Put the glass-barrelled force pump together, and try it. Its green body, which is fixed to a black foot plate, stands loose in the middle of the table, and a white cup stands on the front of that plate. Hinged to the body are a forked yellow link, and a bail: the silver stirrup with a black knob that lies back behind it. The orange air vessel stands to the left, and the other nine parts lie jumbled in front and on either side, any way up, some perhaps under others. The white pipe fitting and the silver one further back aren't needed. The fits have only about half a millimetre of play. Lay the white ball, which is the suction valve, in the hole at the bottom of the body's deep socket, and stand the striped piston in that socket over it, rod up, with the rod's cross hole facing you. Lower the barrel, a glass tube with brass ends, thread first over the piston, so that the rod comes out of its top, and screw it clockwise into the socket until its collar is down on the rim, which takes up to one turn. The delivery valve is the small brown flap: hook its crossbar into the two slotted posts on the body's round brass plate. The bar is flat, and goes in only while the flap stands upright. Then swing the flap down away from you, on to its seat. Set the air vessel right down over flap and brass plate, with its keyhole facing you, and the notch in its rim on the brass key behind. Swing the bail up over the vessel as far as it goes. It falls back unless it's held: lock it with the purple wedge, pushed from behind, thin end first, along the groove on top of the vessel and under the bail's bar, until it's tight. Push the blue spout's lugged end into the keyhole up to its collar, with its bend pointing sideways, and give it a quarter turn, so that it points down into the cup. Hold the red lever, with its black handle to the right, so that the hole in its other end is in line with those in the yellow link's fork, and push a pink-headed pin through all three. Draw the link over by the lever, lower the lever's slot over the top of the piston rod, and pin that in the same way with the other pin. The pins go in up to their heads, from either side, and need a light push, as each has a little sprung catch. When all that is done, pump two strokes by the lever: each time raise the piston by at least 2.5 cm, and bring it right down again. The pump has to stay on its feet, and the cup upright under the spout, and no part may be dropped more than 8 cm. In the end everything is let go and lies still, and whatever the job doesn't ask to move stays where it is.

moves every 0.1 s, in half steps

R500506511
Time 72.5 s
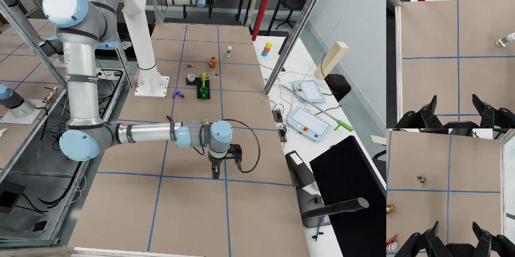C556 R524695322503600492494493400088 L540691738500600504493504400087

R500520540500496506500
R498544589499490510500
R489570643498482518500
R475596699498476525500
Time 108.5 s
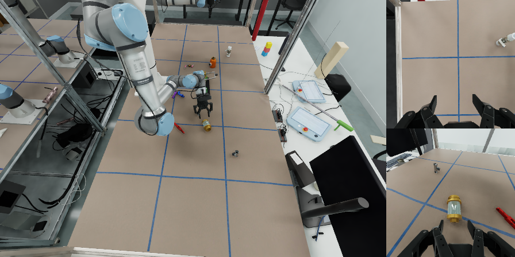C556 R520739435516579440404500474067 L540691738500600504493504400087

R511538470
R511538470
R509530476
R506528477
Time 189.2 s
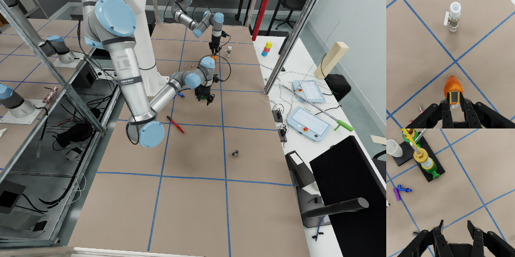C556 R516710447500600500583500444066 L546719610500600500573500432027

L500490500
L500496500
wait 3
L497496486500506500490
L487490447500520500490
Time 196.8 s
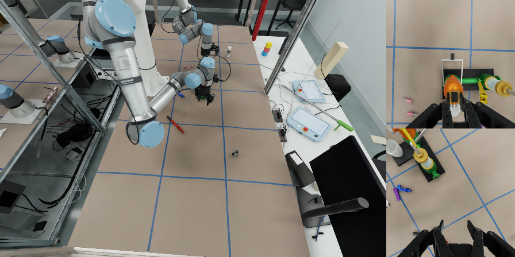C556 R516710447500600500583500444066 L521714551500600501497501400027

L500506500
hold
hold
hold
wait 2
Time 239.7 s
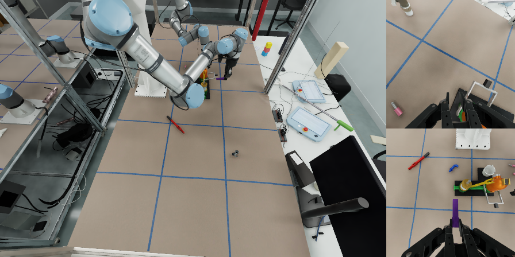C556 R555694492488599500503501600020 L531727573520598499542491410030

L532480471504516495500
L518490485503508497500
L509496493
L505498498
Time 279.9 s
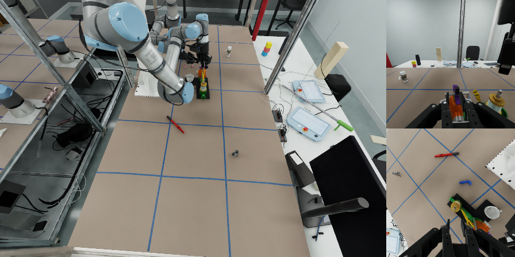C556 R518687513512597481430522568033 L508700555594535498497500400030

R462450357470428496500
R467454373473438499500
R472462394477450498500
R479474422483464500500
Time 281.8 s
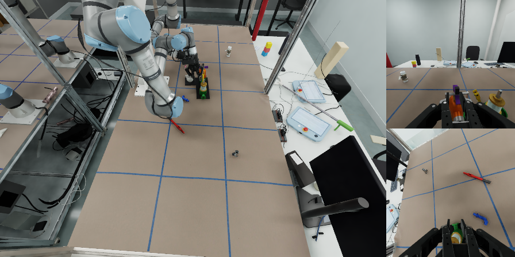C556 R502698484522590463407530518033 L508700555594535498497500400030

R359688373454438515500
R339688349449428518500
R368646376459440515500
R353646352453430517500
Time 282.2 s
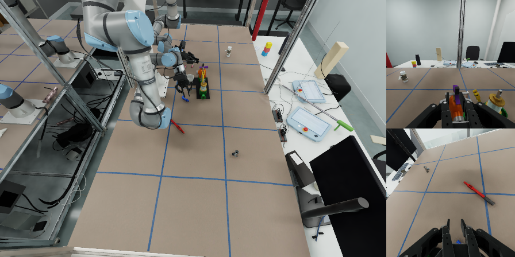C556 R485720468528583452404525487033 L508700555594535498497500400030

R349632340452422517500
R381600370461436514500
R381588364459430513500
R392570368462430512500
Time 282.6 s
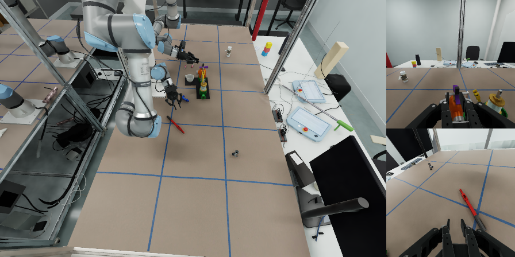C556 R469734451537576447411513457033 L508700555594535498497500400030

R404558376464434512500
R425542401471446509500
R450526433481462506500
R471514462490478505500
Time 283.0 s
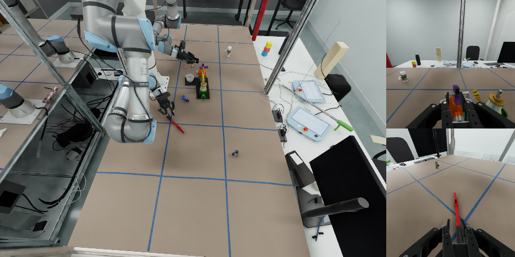C556 R459739438547571447423503436033 L508700555594535498497500400030

R486506480495488502500
R494502492
hold
hold
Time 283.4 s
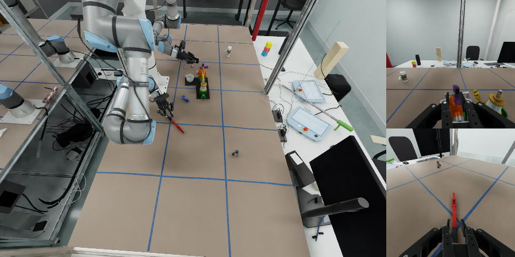C556 R458740436548570448426501433033 L508700555594535498497500400030

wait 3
L503500499502500501500
L513496494506498506500
L526490486512498515500
L542480477519496524500
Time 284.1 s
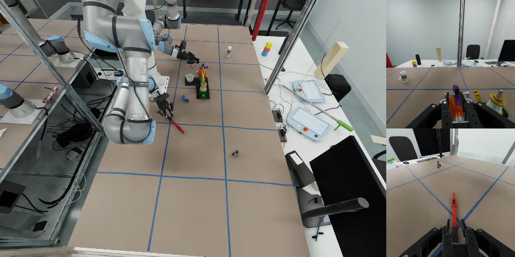C556 R458740436548571448426501433033 L509700555593537499498503400030

L556468469524498534500
L563454461529498542500
L564436457531502549500
L560420456532506554500
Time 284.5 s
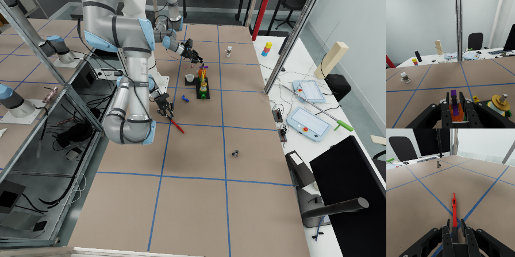C556 R458740436548571448426501433033 L516697551587550504498512401030

L552404457528510557500
L540390459526514558500
L529382461520518556500
L515380465515520552500
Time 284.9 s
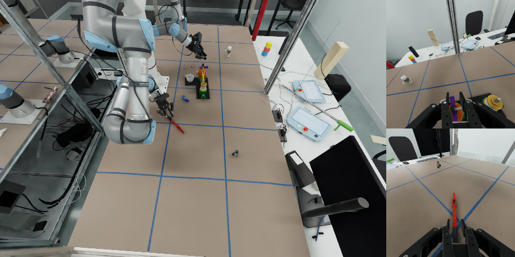C556 R458740436548571448426501433033 L522684545571570508488524404030

L504384470511520546500
L498398476507518539500
L496422482504514529500
L496446488502510518500
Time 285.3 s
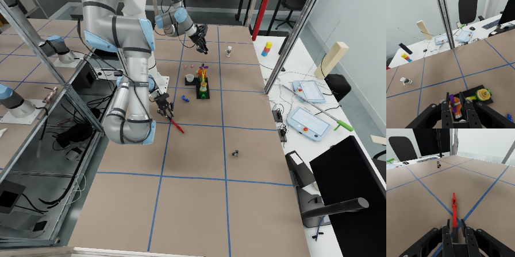C556 R458740436548571448426501433033 L522672542559581506477524406030

L496468492500506511500
L499482496501504504500
L501490498
L500494500
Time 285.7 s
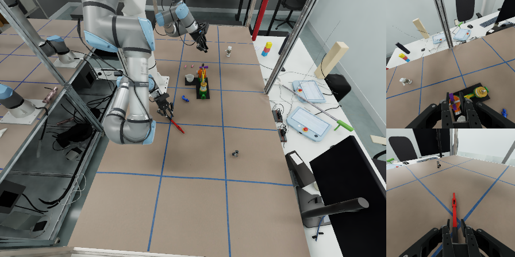C556 R458740436548571448426501433033 L522670542556583506474524406030

L500496500
L498504493499500502500
L490528473502502507500
L480562444505506517500
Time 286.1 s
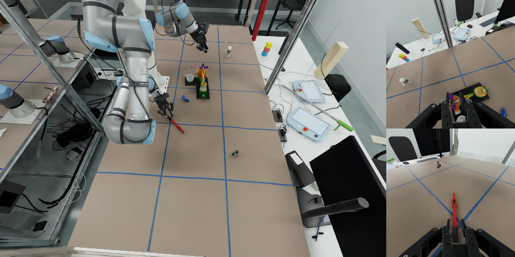C556 R458740436548571448426501433033 L522670541555583505473524407030

L465604409508510526500
L444644378509516535500
L425678354512520545500
L405704339512522549500
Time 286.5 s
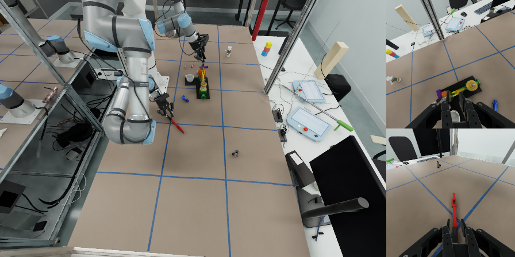C556 R458740436548571448426501433033 L516685527544590506465523409030

L420664374509518539500
L406674371510518544500
L394678375511520546500
L376690371512522551500
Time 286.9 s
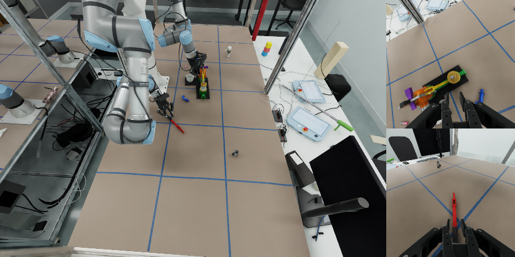C556 R458740436548571448426501433033 L505706511527596507454519413030

L398652400509516541500
L391648408509516541500
L391640419507516539500
L388632426505516538500
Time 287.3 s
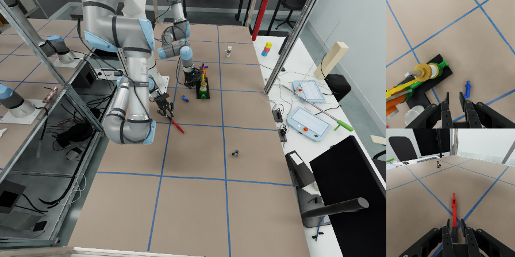C556 R458740436548571448426501433033 L493725499510599509445513418030

L398618436504514536500
L417590453503510527500
L443560469502506518500
L466536483502504511500
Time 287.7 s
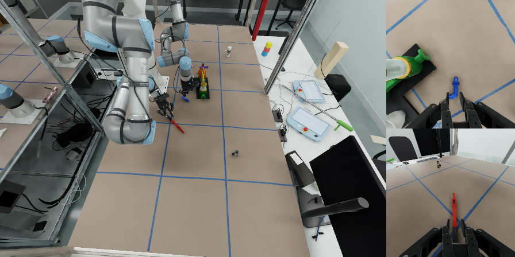C556 R458740436548571448426501433033 L483736493499599511440508421030

L480520491502502507500
L489512496
L492508497
L494506498
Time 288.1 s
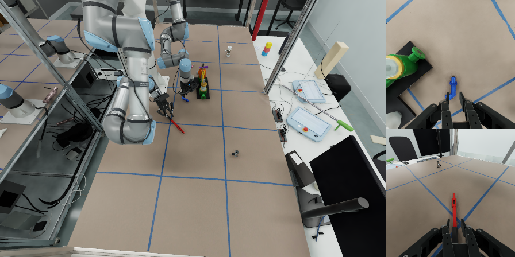C556 R458740436548571448426501433033 L481738492496599511439507421030

L496504499
hold
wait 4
L501510503497502501500
L500522506495502502500
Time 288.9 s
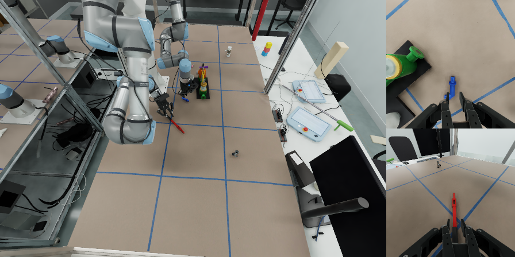C556 R458740436548571448426501433033 L480738492496599511439506421030

L501534509492502504500
L500544513492504506500
L502548513491504507500
L502550511494502506500
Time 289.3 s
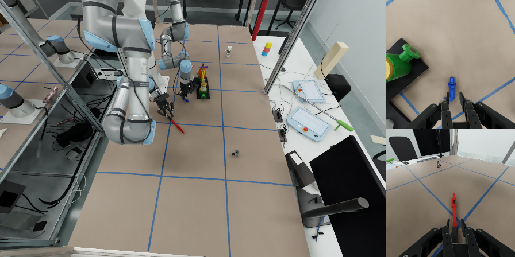C556 R458740436548571448426501433033 L480742492495600508438503422030

L500552511496502505500
L501544509
L502532507
L502520507
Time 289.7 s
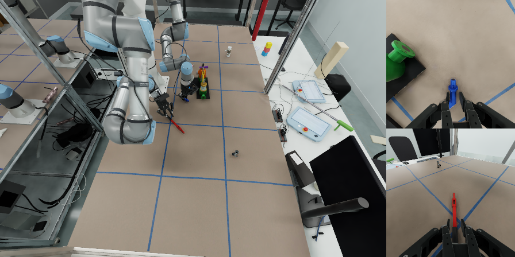C556 R458740436548571448426501433033 L480748493493600506437500422030

L502512507
L502508507
L501506504
L501504503
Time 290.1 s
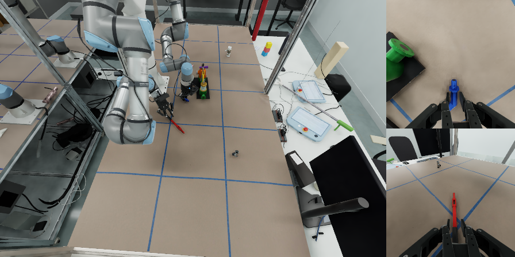C556 R458740436548571448426501433033 L480749494492600506437500422030

hold
hold
hold
L500498500498500499470
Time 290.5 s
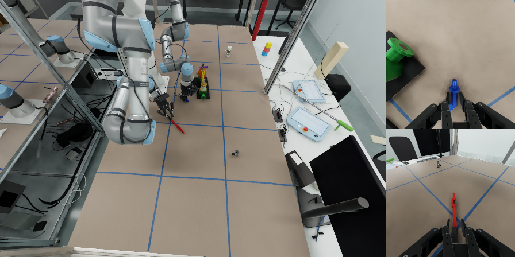C556 R458740436548571448426501433033 L480749494492600506437500422030

L500498500498500499470
L500498500498500499470
L501496498
L501498498501500498483
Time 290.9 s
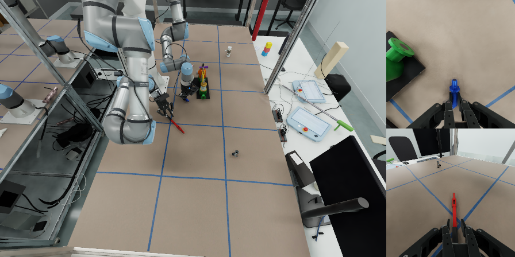C556 R458740436548571448426501433033 L480749494493600506437500422016

L501498498501500498484
L500500500500500500484
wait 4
L498488499
L501476498
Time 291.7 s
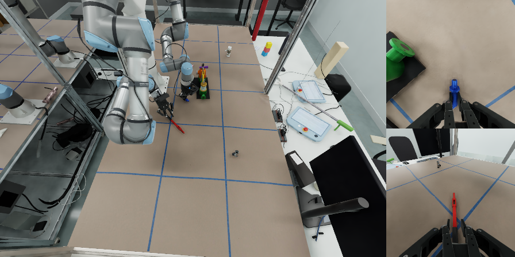C556 R458740436548571448426501433033 L480749494493600506437500422016

L500464500
L502456501
L504464501
L504462501
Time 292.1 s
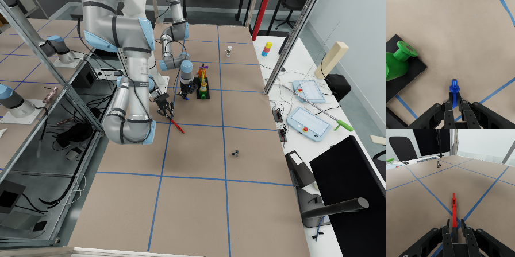C556 R458740436548571448426501433033 L480744494492600505437499422016

L504460501
L504456501
L504452501
L504450501
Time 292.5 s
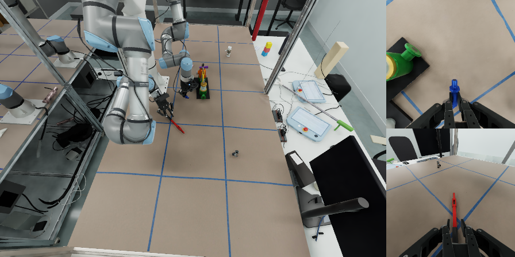C556 R458740436548571448426501433033 L480739494492600506437500422016

L504448499
L504456499
L504456499
L504456499
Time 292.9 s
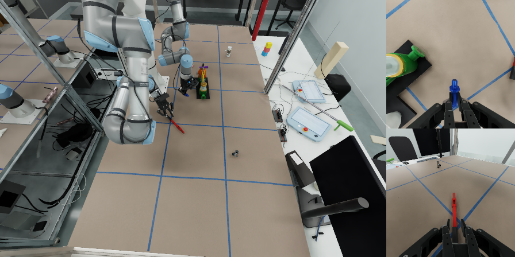C556 R458740436548571448426501433033 L480734494492600506437500422016

L504454499
L504450499
L504450499
L503448499
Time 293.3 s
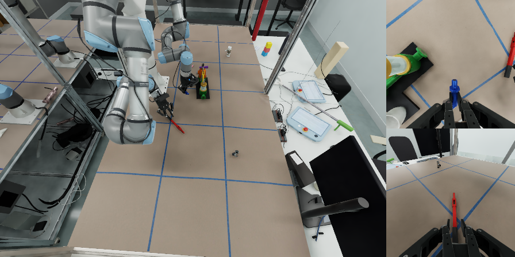C556 R458740436548571448426501433033 L480729494492600506437500422016

L503456499
L502468501
L504480501
L504488501
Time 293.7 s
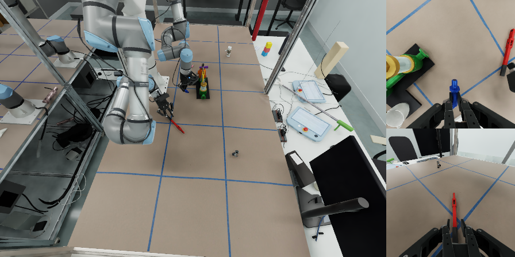C556 R458740436548571448426501433033 L480725494492600506437500422016

L504492499
L504496499
L503496499
hold
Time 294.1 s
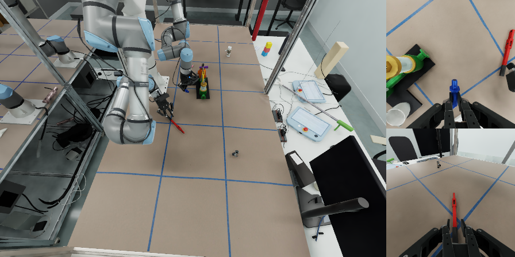C556 R458740436548571448426501433033 L480724494493600506437500422016

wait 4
L505506515500494500490
L518516557502480501490
L535528617501458503490
L550538686502436505490
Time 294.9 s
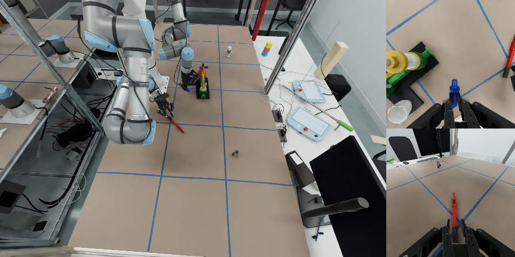C556 R458740436548571448426501433033 L481724497492600505441500420016

L558536742504416508490
L546526703502430507490
L541512723504424508490
L531498723504424508490
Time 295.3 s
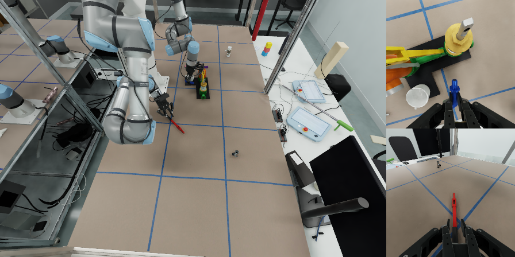C556 R458740436548571448426501433033 L488728525488599503471499404016

L524486717503426510490
L516482682502438507490
L507484628501456504490
L502490577501474503490
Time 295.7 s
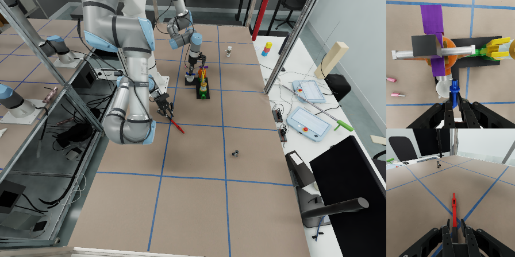C556 R458740436548571448426501433033 L491727546485599500496500400016

L500496542501486503490
L499498521499494502490
L500500511
L500500506
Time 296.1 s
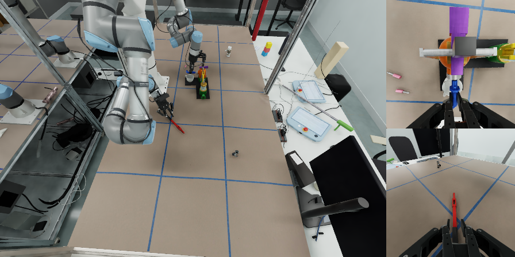C556 R458740436548571448426501433033 L491726551484599500501500400016

L499502504
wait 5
L504498499
L511496500
L515496499
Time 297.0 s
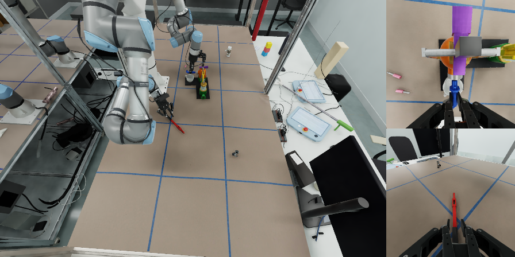C556 R458740436548571448426501433033 L491726551484599499501499400016

L515496501
L515496499
L515498501
L517498500
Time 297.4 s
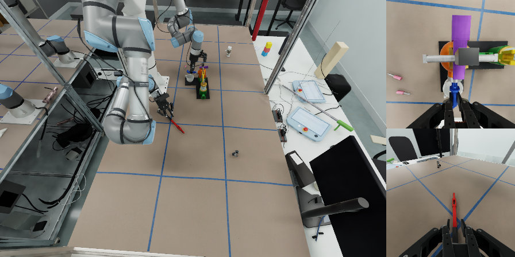C556 R458740436548571448426501433033 L493726551484599499501499400016

L513498500
L513498500
L513498500
L515498501
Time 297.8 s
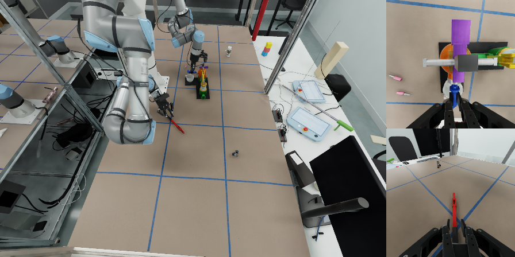C556 R458740436548571448426501433033 L494726551484599499501499400016

L515498501
L515498501
L513500500
L513500500
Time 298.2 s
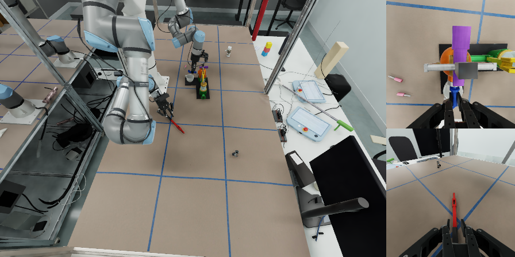C556 R458740436548571448426501433033 L495726551484599499501500400016

L511500500
L511498500
L511498500
L509498499
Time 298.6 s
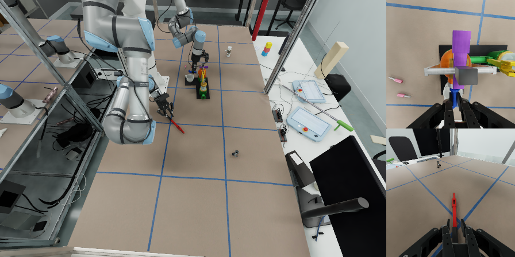C556 R458740436548571448426501433033 L496726551484599499501500400016

L509498499
L509498499
L511500500
L511500500
